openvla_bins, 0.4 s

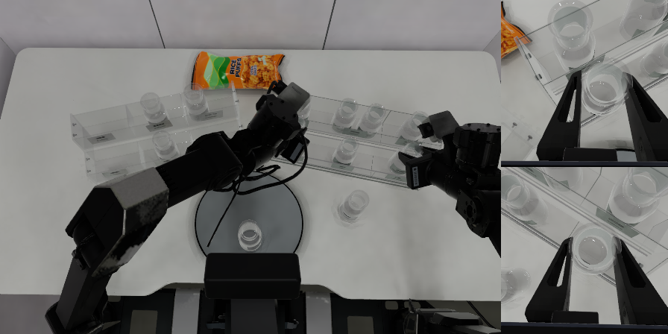R 307 -26 789, -23 -36 91, 95 -30 11, 34. L 88 -82 799, 53 -34 78, 75 61 -25, 35. Camera 865, -1 -36 -93

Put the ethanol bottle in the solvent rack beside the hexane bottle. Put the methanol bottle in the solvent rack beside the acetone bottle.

128 127 129 128 128 128 52 128 128 130 128 128 127 52
